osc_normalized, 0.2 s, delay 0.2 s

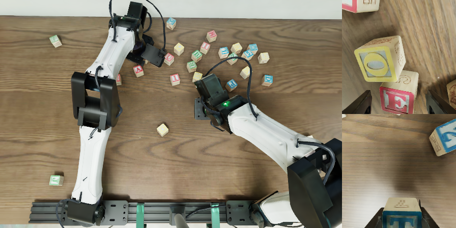R 337 -99 63, 41 4 -91, 3 -100 -3, 29. L 556 123 33, 26 -12 -96, -87 41 -28, 51. Camera 62 34 787, 32 -2 -95, 0 -100 2

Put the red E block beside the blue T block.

[0.000, 0.002, -0.035, -0.003, 0.007, -0.008, 0.63, -0.002, 0.002, -0.006, 0.000, 0.000, 0.000, -0.01]
